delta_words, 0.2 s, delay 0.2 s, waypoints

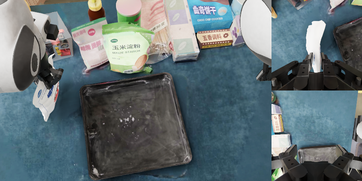R 252 545 312, 1 100 -1, 9 -1 -100, 85. L -238 699 328, -2 100 -1, 98 2 -20, 18. Camera 859, 0 92 40, 100 0 0

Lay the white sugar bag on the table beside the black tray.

L right 2 up 7 near 15 tipaway 1 ccw 22 tipright 1
